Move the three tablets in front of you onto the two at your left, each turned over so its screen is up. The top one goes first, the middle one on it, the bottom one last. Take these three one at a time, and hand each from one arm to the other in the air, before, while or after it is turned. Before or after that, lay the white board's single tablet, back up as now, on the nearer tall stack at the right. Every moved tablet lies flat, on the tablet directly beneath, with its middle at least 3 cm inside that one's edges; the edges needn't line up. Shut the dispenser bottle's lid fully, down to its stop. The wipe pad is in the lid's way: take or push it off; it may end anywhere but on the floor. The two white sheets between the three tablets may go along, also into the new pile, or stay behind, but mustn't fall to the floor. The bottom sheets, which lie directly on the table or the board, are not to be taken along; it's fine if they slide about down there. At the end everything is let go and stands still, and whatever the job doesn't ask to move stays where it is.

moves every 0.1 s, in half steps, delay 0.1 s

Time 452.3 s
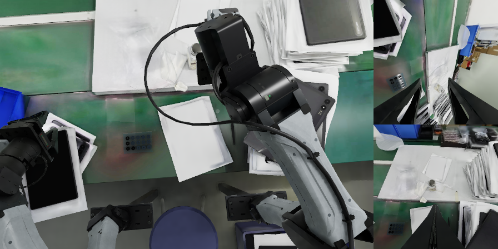C579 R513614315494572569599499510000 L411630279497569573492427568050

R455546563506508502500 L487478514511500509500
R458548562506510501500 L487478514509500508500
R458550562506512501500 L487478514509498508500
R458548562506512501500 L487478514509498508500
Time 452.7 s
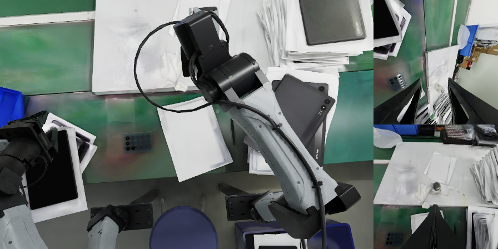C579 R506623324495573568600498509000 L411630279497568573492427568050

R460544563507512503500 L487480514509498508500
R459542565507512503500 L487478514509498508500
R462542562507512503500 L487478514509498508500
R460544563508512501500 L487478514509498508500
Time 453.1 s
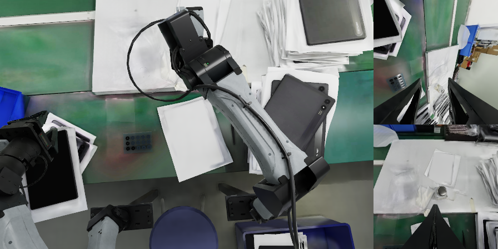C579 R500633333498573568600498505000 L411630279497568573492427568050

R461550559506512501500 L487478514509498508500
R462546558506510501500 L487478514509498508500
R473532543506508501500 L488480512510498507500
R479526534504508500500 L492484509508500506500
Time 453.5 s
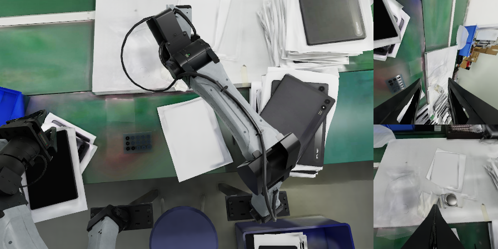C579 R494642341500573569600498502000 L411629280496567574493426567050

R480518531504508500500 L495488507506500502500
R480518531504508500500 L498492504
R483526523503508499500 L498494504
R488528517502508496500 L499494502
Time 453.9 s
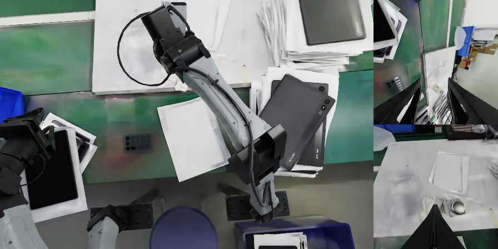C579 R491644346500572570600500501000 L410628280495566575494425566050

R491524516502506496500 L499494502
R490518518501506498500 L499494502
R491516516503506499500 L499494502
R491518516501506498500 L499494502
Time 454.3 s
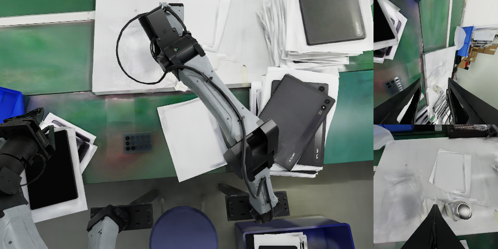C579 R489647348500572570600500499000 L410628280495566575494425566050

R495522511500506496500 L499494502
R496520509500506496500 L499494502
R501518503498506495500 L499494502
R503514499498504495500 L499496502
